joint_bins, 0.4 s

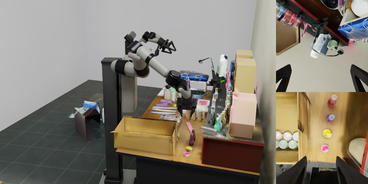R joints 2 137 -12 -97 53 -32 -68, 403 -488 222, 4 27 -96, 99 -12 1, 45. L joints 43 70 127 -142 28 -36 -89, 322 253 409, 79 2 -61, -33 85 -41, 89. Torso joints 640. Base. Camera 302 -1975 890, -10 93 -34, 99 11 0

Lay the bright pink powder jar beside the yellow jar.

128 128 128 127 128 128 128 127 128 128 128 128 128 128 128 253 128 128 128 128
